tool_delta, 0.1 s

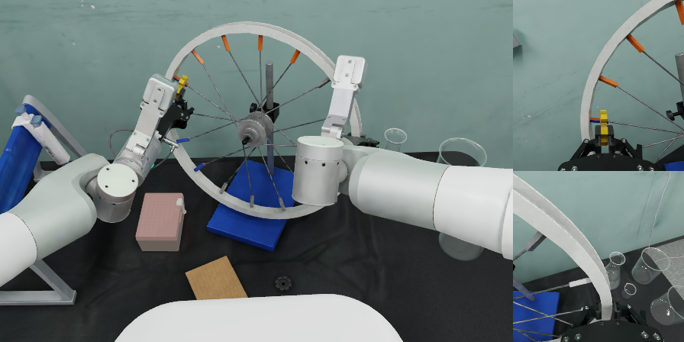R 156 629 642, 36 52 77, 93 -12 -36, 15. L -167 602 747, 27 1 96, 89 38 -26, 9. Camera 890, -2 74 67, 100 3 0

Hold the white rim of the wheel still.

R500500500500500500485 L507500500500481504491
